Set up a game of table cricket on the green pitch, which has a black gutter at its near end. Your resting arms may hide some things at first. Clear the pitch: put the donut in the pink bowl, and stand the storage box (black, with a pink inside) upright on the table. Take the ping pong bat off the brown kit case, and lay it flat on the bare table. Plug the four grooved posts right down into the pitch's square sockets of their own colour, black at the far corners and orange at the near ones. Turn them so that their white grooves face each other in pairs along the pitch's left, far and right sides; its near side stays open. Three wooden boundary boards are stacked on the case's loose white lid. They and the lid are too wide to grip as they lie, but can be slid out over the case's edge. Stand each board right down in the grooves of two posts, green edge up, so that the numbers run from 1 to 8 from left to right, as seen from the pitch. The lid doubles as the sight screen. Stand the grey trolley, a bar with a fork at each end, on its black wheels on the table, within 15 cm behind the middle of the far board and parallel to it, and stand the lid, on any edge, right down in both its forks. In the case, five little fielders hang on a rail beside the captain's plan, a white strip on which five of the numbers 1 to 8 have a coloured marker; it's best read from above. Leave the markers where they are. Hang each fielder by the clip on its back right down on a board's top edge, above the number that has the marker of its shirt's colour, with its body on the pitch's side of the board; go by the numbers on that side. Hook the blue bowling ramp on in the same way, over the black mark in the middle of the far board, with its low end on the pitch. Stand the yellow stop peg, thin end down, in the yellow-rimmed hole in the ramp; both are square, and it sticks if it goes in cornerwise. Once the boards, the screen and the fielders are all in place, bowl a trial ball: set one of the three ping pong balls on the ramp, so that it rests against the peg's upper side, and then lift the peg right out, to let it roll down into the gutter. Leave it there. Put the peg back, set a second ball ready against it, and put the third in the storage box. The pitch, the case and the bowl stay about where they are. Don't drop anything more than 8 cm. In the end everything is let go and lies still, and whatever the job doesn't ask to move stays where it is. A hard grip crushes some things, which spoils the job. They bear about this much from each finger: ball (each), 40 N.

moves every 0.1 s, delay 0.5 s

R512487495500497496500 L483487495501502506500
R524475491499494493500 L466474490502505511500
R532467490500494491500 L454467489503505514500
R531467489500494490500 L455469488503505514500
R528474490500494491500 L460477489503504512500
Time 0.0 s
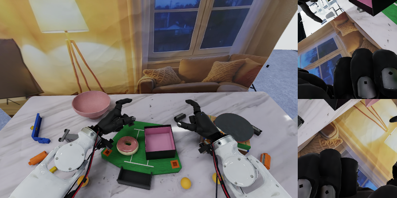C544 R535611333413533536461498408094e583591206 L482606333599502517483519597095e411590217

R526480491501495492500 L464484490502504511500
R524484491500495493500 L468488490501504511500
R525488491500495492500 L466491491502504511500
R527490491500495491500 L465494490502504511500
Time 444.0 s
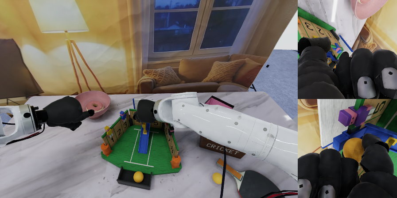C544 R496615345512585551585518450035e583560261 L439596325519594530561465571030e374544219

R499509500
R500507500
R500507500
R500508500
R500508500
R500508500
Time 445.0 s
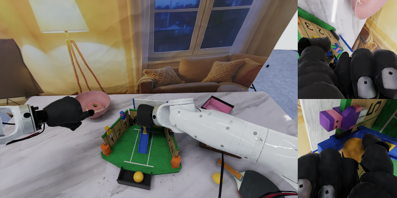C544 R495623345512585551585517451035e580562261 L439596325519594530561465571030e374544219

hold
hold
R500500500500500500516
R500500500500500500516
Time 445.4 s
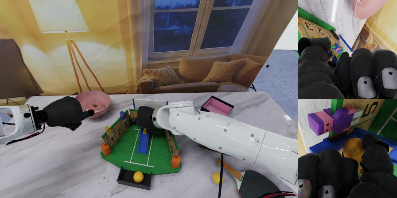C544 R495625345512585551585517451035e580563261 L439596325519594530561465571030e374544219

R500500500500500500513
hold
hold
hold
hold
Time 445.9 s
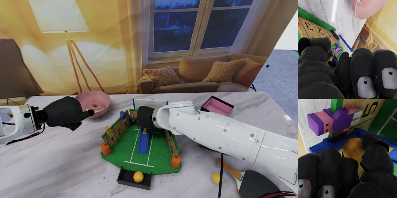C544 R495625345512585551585517451043e580563261 L439596325519594530561465571030e374544219

hold
hold
hold
hold
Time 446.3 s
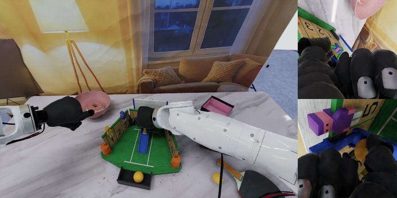C544 R495625345512585551585517451045e581562261 L439596325519594530561465571030e374544219

R500477499500501500511
R501454498499501500511
R503445491497506504505
R507451482494512506500
R512463476492513507500
R516469477491514507500
R524478479491514507500
R526483479492513507500
R520491487495508504500
